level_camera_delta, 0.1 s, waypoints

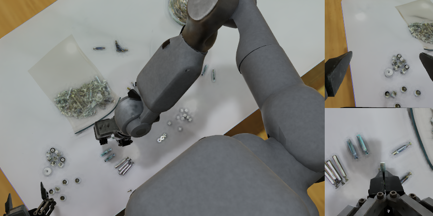R -142 1368 132, -24 97 -8, -30 0 95, 5. L -370 1225 -25, -28 57 77, 94 -1 34, 88. Camera 1420, 0 99 16, 100 0 0

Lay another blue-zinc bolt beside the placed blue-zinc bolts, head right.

R470509481500492500495
